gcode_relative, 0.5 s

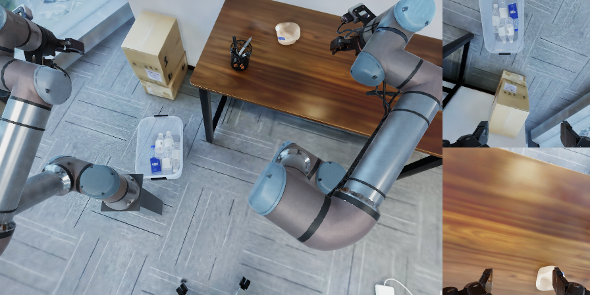R 390 -440 244, 46 -1 -89, 8 100 3, 75. L 378 472 267, 49 0 -87, -1 100 -1, 88. Camera -201 -16 909, 35 0 -94, -1 -100 0

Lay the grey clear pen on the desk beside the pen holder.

T1 G91 G1 X60.4 Y111.9 Z-18.7 A1.1 B0.8 C-19.4 S30.2
